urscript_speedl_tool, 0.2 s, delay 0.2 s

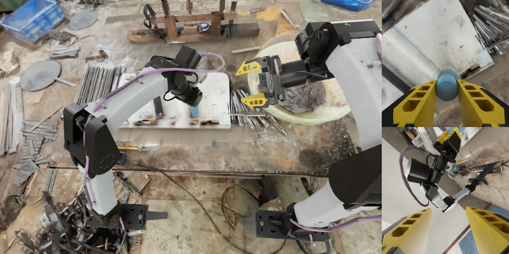R 98 371 294, -95 31 2, 22 70 -68, 62. L -50 565 406, 19 93 32, 83 2 -56, 31. Camera 700, -8 89 45, 100 9 0

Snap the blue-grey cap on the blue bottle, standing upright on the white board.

speedl(in_tool([0.000, 0.000, 0.000, 0.00, 0.00, 0.00]), a=5) # right
rq_move(89) # right
speedl(in_tool([0.007, -0.003, -0.025, 0.01, 0.01, -0.01]), a=5) # left
rq_move(255) # left
